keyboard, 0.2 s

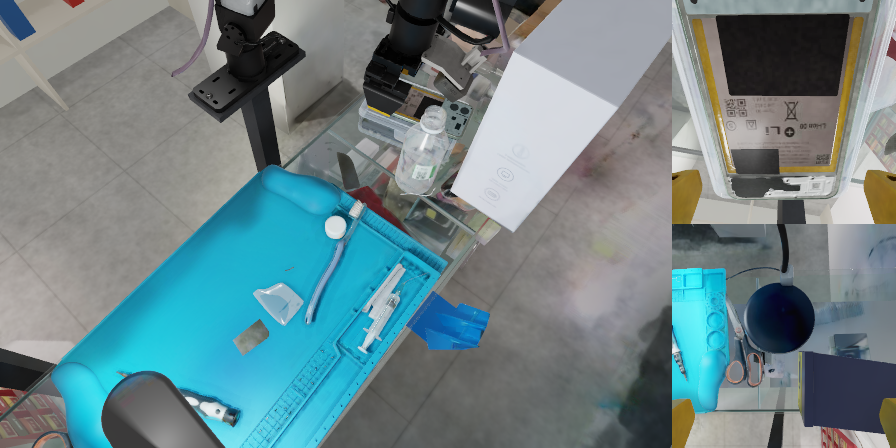R -373 247 -100, 38 86 -33, -66 0 -75, 94. L 96 482 479, -8 100 3, -44 -1 -90, 85. Camera 560, 1 89 45, 100 -1 0

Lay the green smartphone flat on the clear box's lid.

L> a8 r43 w4 l1 z2
